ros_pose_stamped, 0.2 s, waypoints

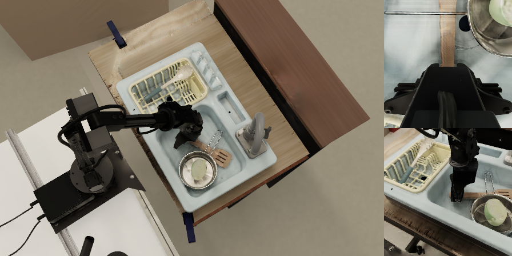R 248 -27 47, -4 7 -100, -90 -44 0, 24. Camera 110 -278 1031, 16 25 -96, 84 -54 0
pose: {position: {x: 0.2483, y: -0.0270, z: 0.0468}, orientation: {x: -0.848, y: 0.528, z: 0.034, w: 0.020}}
gripper: {position: 0.0239}

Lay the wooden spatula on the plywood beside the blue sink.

pose: {position: {x: 0.2345, y: -0.0242, z: 0.0598}, orientation: {x: -0.884, y: 0.462, z: 0.057, w: 0.035}}
gripper: {position: 0.0000}
